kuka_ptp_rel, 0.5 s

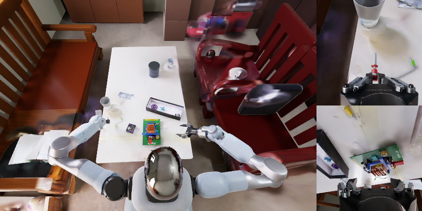R joints 33 6 -84 116 -118 11 28, 424 -161 210, 37 71 -60, -89 45 -1, 78. L joints 142 28 -79 -83 -124 24 -21, 576 439 63, 44 3 -90, 12 -99 3, 13. Camera -90 32 1383, 53 -3 -85, -3 -100 2

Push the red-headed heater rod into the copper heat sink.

R: GRIP(78.6)
L: PTP_REL {A1 -4.56, A2 -1.31, A3 4.79, A4 -5.23, A5 18.79, A6 1.96, A7 16.05}
L: GRIP(0.0)
